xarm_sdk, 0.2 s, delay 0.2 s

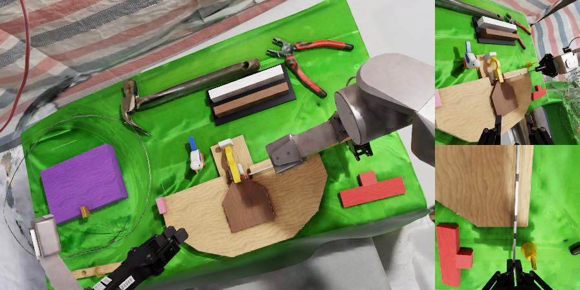R 356 -223 36, 0 0 -100, 100 3 0, 2. L 283 100 155, 40 -73 -56, -24 -67 70, 32. Camera 278 -105 713, 21 16 -96, -29 -93 -22
right.set_servo_cartesian([355.5, -222.8, 36.0, 179.9, 0.0, 91.9])
right.set_gripper_position(30)
left.set_servo_cartesian([283.5, 99.5, 155.3, 128.3, -26.1, 9.6])
left.set_gripper_position(384)

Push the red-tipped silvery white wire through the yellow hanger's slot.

right.set_servo_cartesian([355.3, -215.2, 36.1, 179.9, 0.1, 91.9])
right.set_gripper_position(0)
left.set_servo_cartesian([283.3, 99.4, 155.3, 128.3, -26.1, 9.7])
left.set_gripper_position(393)
